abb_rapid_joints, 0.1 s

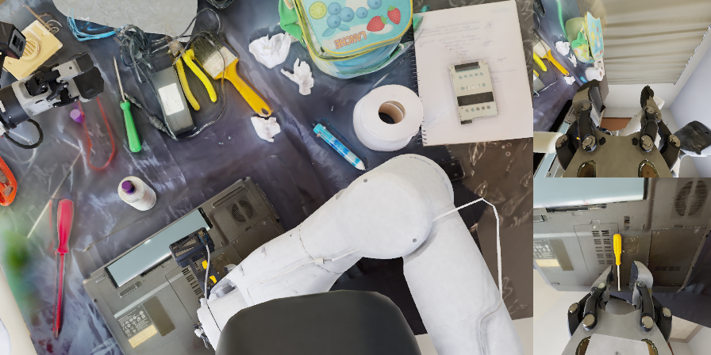R joints 18 -106 -40 -107 103 45 -26, 220 90 78, 24 13 -96, 36 -93 -4, 30. L joints 30 -47 -44 -50 -58 -12 -73, 564 227 324, 32 -95 -5, -6 -7 100, 66. Camera 193 15 1286, 17 -3 -99, -15 -99 0
T_ROB_R: MoveAbsJ [18.0,-105.7,-40.0,-107.4,102.5,45.2,-26.3], vmax, fine, tool0;
T_ROB_R: g_MoveTo 29.6;
T_ROB_L: MoveAbsJ [30.3,-47.2,-43.9,-49.9,-57.6,-11.7,-73.5], vmax, fine, tool0;
T_ROB_L: g_MoveTo 66.1;

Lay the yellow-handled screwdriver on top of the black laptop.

T_ROB_R: MoveAbsJ [24.7,-99.3,-38.4,-113.1,99.8,45.5,-21.9], vmax, fine, tool0;
T_ROB_R: g_MoveTo 30.4;
T_ROB_L: g_MoveTo 66.3;
